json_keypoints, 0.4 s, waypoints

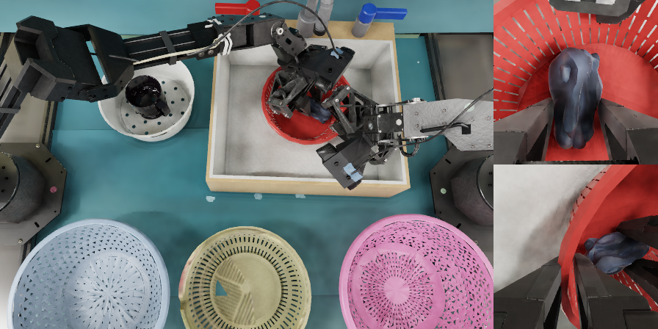R 123 -176 63, 31 28 -91, 61 67 42, 3. L 182 -137 40, -29 -49 -82, -81 59 -6, 31. Camera -129 3 677, 28 0 -96, 0 -100 0
{"right": {"points": [85.7, -209.4, 171.7, 116.1, -183.5, 58.0, 130.4, -167.7, 67.8]}, "left": {"points": [216.7, -78.5, 138.8, 161.0, -122.3, 38.7, 202.1, -152.1, 41.8]}}

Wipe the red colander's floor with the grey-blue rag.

{"right": {"points": [85.9, -209.7, 171.7, 117.1, -182.4, 58.7, 129.4, -168.8, 67.1]}, "left": {"points": [212.2, -66.4, 146.4, 168.9, -95.9, 37.9, 184.9, -107.8, 36.6]}}
